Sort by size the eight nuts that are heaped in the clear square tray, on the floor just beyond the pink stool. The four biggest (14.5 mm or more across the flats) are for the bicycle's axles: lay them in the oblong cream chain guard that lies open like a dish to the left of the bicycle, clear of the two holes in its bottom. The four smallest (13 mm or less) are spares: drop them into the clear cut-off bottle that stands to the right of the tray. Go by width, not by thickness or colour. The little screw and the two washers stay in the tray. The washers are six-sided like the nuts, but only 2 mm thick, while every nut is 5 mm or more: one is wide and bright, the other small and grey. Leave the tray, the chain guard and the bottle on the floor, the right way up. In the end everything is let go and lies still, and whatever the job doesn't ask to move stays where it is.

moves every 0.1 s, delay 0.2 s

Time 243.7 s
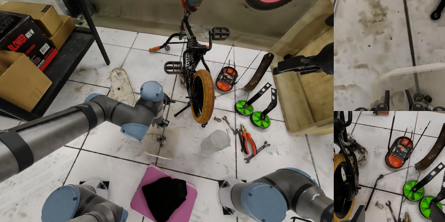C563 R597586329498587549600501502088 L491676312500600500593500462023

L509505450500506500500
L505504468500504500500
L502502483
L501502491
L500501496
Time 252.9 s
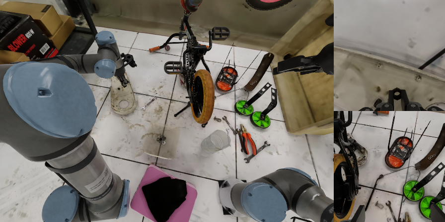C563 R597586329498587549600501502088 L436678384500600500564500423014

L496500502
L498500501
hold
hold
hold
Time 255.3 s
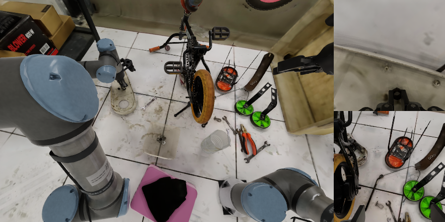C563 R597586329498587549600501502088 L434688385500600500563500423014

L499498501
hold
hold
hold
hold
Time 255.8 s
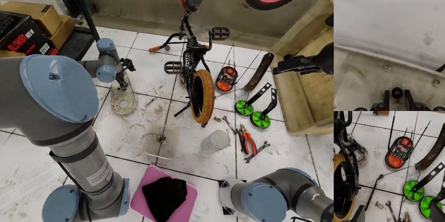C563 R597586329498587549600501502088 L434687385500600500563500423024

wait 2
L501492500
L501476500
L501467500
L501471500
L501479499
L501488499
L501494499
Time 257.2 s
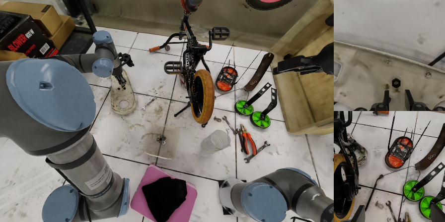C563 R597586329498587549600501502088 L434679385500600500563500423025

hold
L513499492500503500500
L547495468500512500500
L590490430500525500500
L583491434500524500500
L610490396500535500500
L583494416500527500500
L600495378500537500500
L574498403500529500500
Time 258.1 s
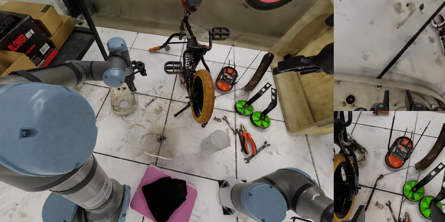C563 R597586329498587549600501502088 L455676368500600500546500411025

L581501369500537500500
L558502398500528500500
L558506374500534500500
L540505404500526500500
L535508396500528500500
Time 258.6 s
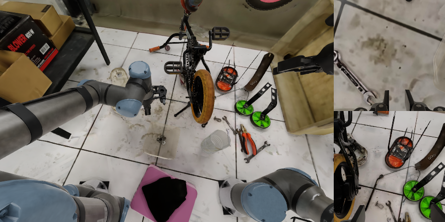C563 R597586329498587549600501502088 L479675334500600500513500401025

L525508411500524500500
L516507434500517500500
L509505457500511500500
L504504476500506500500
L502502488500503500500
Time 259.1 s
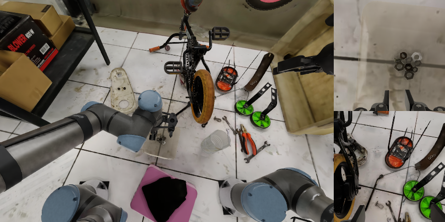C563 R597586329498587549600501502088 L489677304500600500486500401025

L501502494
L500501497
hold
hold
hold
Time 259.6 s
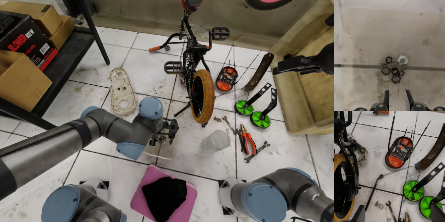C563 R597586329498587549600501502088 L489677301500600500483500401025

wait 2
L500505501
L500509501
L500513500
L499515500
L499515500
L499514500
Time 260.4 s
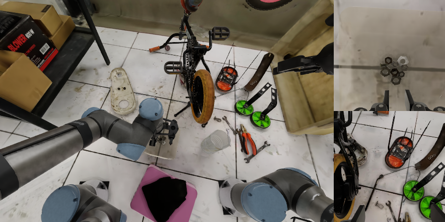C563 R597586329498587549600501502088 L489679301500600500483500401025

L499513500
L499512500
L499509500
L499508500
L499508500
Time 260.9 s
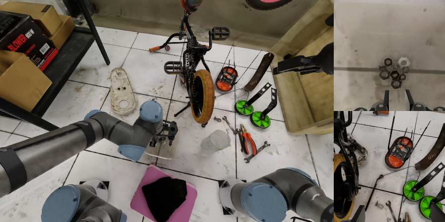C563 R597586329498587549600501502088 L489683301500600500483500401025

L500508500
L500507500
L500507500
L500506500
L500506500
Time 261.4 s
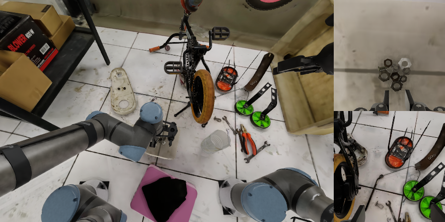C563 R597586329498587549600501502088 L489685301500600500483500401025

L500506500
L500505500
L500505500
L500504500
L501504499
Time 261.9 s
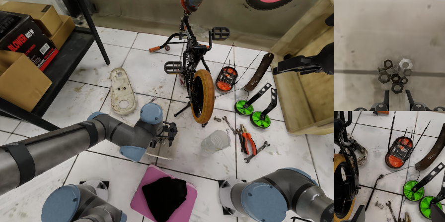C563 R597586329498587549600501502088 L489687302500600500483500401025

L502503499
L503502499
L504501499
L504501499
L504500500
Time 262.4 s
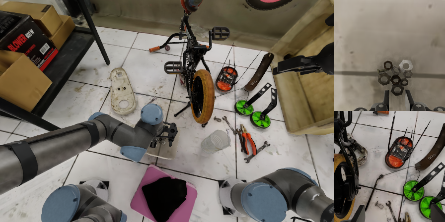C563 R597586329498587549600501502088 L490688301500600500483500401025

L504500500
L503500500
L502500500
hold
hold
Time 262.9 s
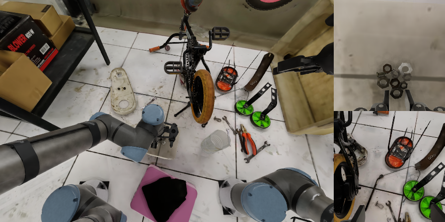C563 R597586329498587549600501502088 L490688301500600500483500401025

hold
L501500501500500500476
L500500501500500500476
L500500501500500500476
hold
L500500500500500500483
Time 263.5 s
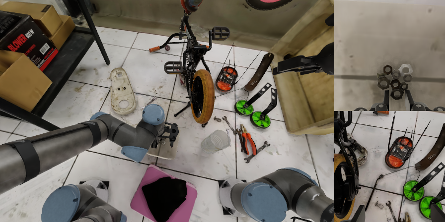C563 R597586329498587549600501502088 L491688301500600500483500401017

L500500500500500500483
L500489500500500500483
L500469500
L499458500
L499463500
L499473499
L499484499
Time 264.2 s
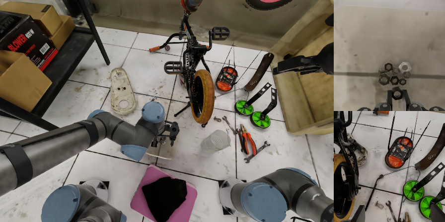C563 R597586329498587549600501502088 L491683301500600500483500401017

L500492499
L500496500
L500498500
hold
hold
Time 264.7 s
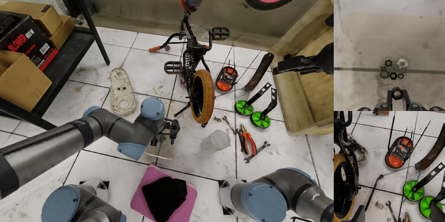C563 R597586329498587549600501502088 L491677301500600500483500401017

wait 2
L497500509
L487498535
L470496573
L445496612
L449497598
L423498619
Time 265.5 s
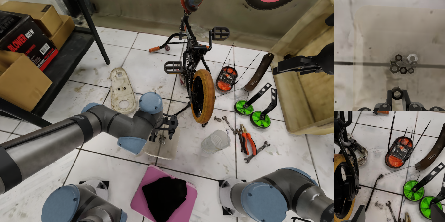C563 R597586329498587549600501502088 L487676312500600500483500401017

L438499589
L409501606
L427502579
L399504592
L420504568
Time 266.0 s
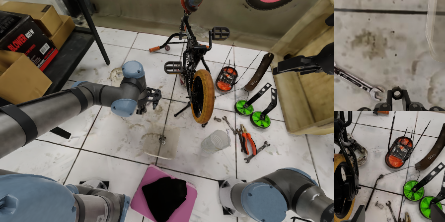C563 R597586329498587549600501502088 L469676342500600500483500401017

L399506573
L393508568
L414507551
L427506540
L453505524
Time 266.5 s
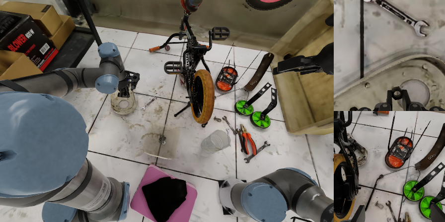C563 R597586329498587549600501502088 L442677366500600500483500401017

L472503514
L485503507
L493502503
L496502501
L498501500
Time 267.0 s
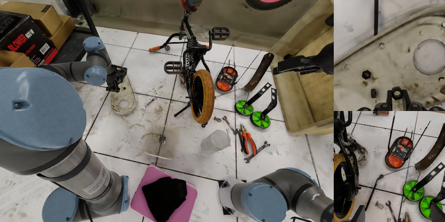C563 R597586329498587549600501502088 L428678374500600500483500401017

hold
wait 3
L501510500
L501527500
L501536500
L501532499
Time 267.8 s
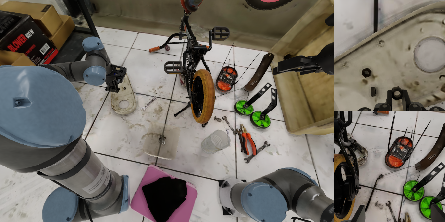C563 R597586329498587549600501502088 L427679374500600500483500401017

L501523499
L501514499
L501507499
L501503500
hold
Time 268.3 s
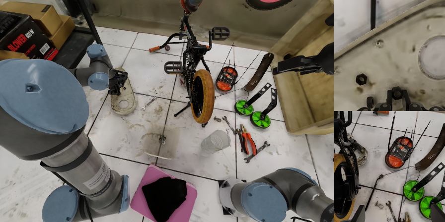C563 R597586329498587549600501502088 L427687374500600500483500401017

hold
L500498500
L500497500
L499497500
L499497500
L499498501
hold
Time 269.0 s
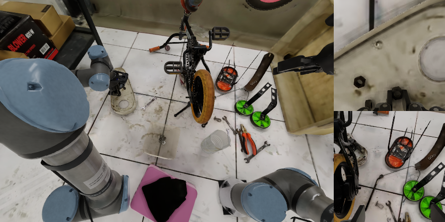C563 R597586329498587549600501502088 L428688374500600500483500401017

hold
hold
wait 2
L500500500500500500514
L500500500500500500507
L500500500500500500507
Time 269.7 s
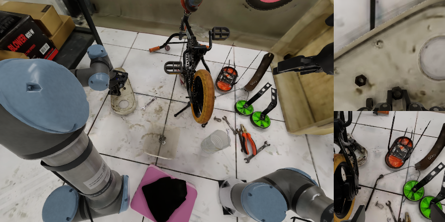C563 R597586329498587549600501502088 L427687374500600500483500401017

L500500500500500500507
L500500500500500500505
hold
hold
hold
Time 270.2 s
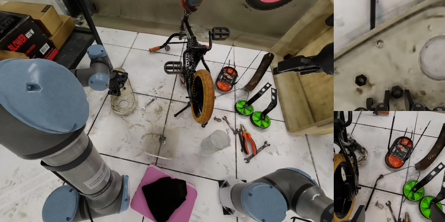C563 R597586329498587549600501502088 L427687374500600500483500401024

L500492500
L500475500
L500466499
L500469499
L500478499
L500487500
L500493500
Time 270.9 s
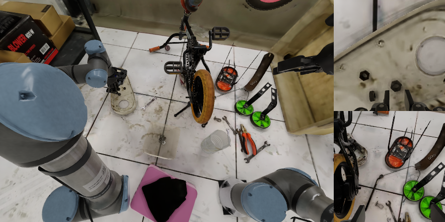C563 R597586329498587549600501502088 L427681374500600500483500401024

L500496500
L500498500
hold
hold
hold
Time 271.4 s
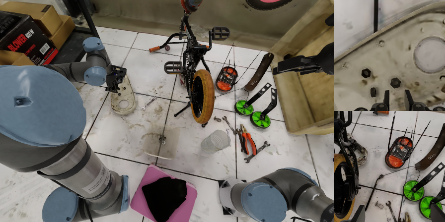C563 R597586329498587549600501502088 L427679374500600500483500401024

hold
L509500497
L531499488
L564497472500499500500
L599496450500498500500
L627495426500497500500
L605496435
L614497416
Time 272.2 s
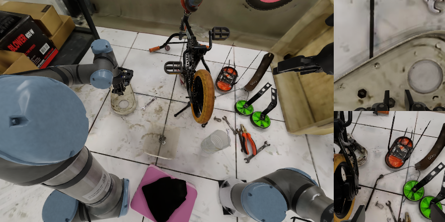C563 R597586329498587549600501502088 L440678368500600500484500401024

L581498435
L591499414500498500500
L594500396500497500500
L575501412
L573502400500497500500
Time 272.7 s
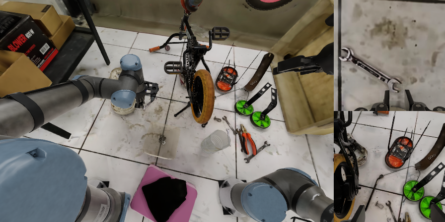C563 R597586329498587549600501502088 L474676342500600500487500401024

L563503398
L554504400500497500500
L541504417
L526503442
L514502465
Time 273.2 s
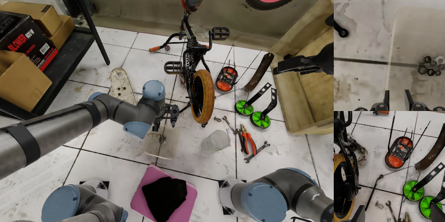C563 R597586329498587549600501502088 L494677312500600500490500401024

L507502481
L503501490
L501501495
L500501498
hold
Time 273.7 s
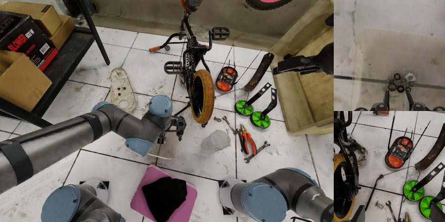C563 R597586329498587549600501502088 L497677303500600500491500400024

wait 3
L504504501
L509508501
L513511500
L516513500
L516513499
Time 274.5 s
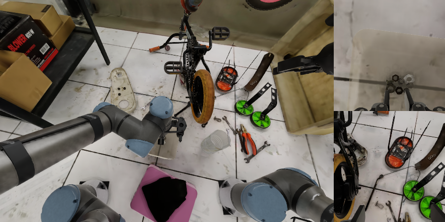C563 R597586329498587549600501502088 L498678303500600500491500400024

L515513499
L514512499
L513511499
L512510500
L511509500
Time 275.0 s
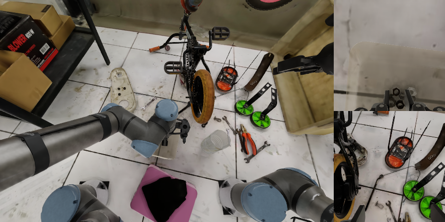C563 R597586329498587549600501502088 L502682302500600500491500400024

L509507500
L507507500
L505507500
L503507500
L502507500
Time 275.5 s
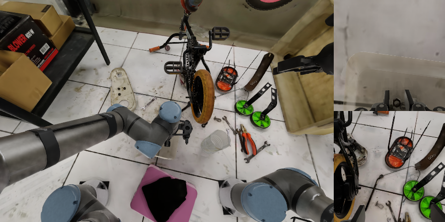C563 R597586329498587549600501502088 L505685302500600500491500400024

L501507500
L500506499
L500505499
L499504499
L498503500
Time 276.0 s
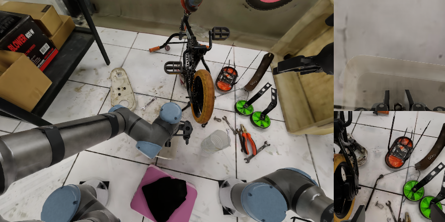C563 R597586329498587549600501502088 L506687302500600500491500400024

L497502500
L496502500
L496501500
L496501500
L496500500
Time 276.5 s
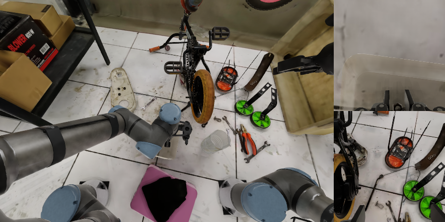C563 R597586329498587549600501502088 L505688302500600500491500400024

L496499500
L496499500
L496499500
L496500501
L496500501
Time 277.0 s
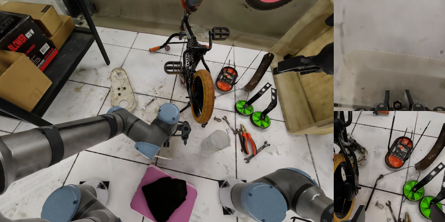C563 R597586329498587549600501502088 L504688302500600500491500400024

L497500501
L498499500
hold
hold
hold
